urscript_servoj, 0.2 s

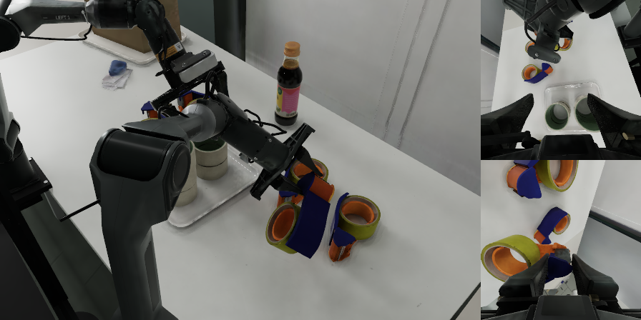R joints 32 101 -67 -56 63 -14, 391 -249 171, 52 -56 -65, 74 -7 66, 40. L joints -31 102 -93 -30 62 74, 330 -19 224, 12 -56 -82, -97 9 -21, 99. Camera -74 -582 749, 48 54 -69, 75 -66 0
servoj([0.5629, 1.7616, -1.1779, -0.9707, 1.0947, -0.2378]) # right
rq_move(153) # right
servoj([-0.5477, 1.7873, -1.6199, -0.5281, 1.0763, 1.2870]) # left
rq_move(1) # left

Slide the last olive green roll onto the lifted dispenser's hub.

servoj([0.5895, 1.7693, -1.1511, -1.0976, 1.1016, -0.3067]) # right
rq_move(255) # right
servoj([-0.5431, 1.7802, -1.6143, -0.5322, 1.0847, 1.2880]) # left
rq_move(0) # left
